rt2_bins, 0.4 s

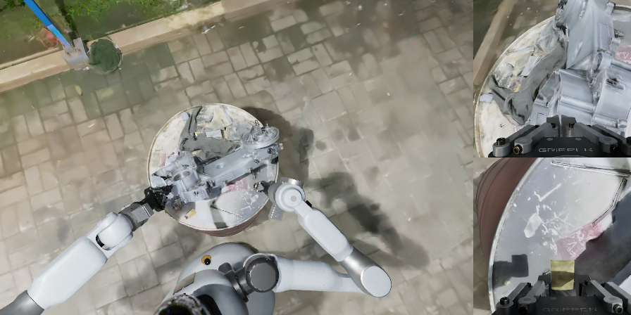R 263 -388 112, 40 12 -91, 64 67 37, 25. L 412 -96 226, 31 -64 -70, -93 -4 -37, 4. Camera 105 -193 1386, 23 -14 -96, -50 -86 0

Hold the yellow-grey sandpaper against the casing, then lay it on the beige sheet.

0 164 143 174 147 147 134 210 131 125 123 128 128 128 245
